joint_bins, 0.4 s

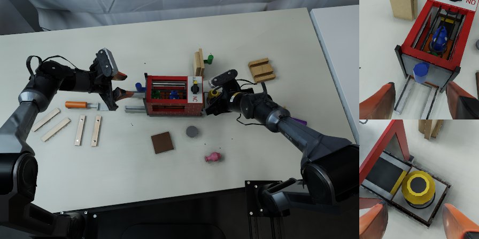R joints 16 88 -40 14 18 -15, 321 -195 100, 47 18 -86, 32 -95 -2, 51. L joints -1 106 -72 -55 56 98, 374 94 169, 17 -69 -70, -97 -24 1, 50. Camera 6 -2 869, 32 -7 -94, -14 -99 2

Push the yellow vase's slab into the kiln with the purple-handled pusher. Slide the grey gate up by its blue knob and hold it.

116 106 143 108 144 191 129 128 128 128 128 128 128 129
